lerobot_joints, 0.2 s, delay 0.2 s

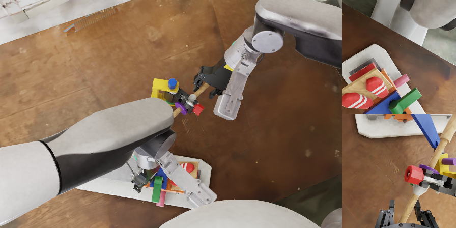R joints 102 65 -117 -100 12 -20 56, 393 -208 143, 3 43 -90, 66 67 34, 37. L joints -113 3 125 -101 -34 13 -63, 260 9 125, -17 12 -98, -40 90 18, 0. Camera 154 5 979, 25 -12 -96, -44 -90 0
{"right_j1.pos": 101.8, "right_j2.pos": 65.4, "right_j3.pos": -116.6, "right_j4.pos": -99.7, "right_j5.pos": 12.3, "right_j6.pos": -19.9, "right_j7.pos": 55.7, "right_grip.pos": 53, "left_j1.pos": -112.8, "left_j2.pos": 2.5, "left_j3.pos": 124.6, "left_j4.pos": -100.6, "left_j5.pos": -34.5, "left_j6.pos": 13.4, "left_j7.pos": -63.4, "left_grip.pos": 0}

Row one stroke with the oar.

{"right_j1.pos": 102.3, "right_j2.pos": 68.1, "right_j3.pos": -116.8, "right_j4.pos": -102.4, "right_j5.pos": 11.7, "right_j6.pos": -18.7, "right_j7.pos": 55.9, "right_grip.pos": 54, "left_j1.pos": -112.5, "left_j2.pos": 1.5, "left_j3.pos": 123.9, "left_j4.pos": -100.4, "left_j5.pos": -35.1, "left_j6.pos": 14.4, "left_j7.pos": -63.2, "left_grip.pos": 0}
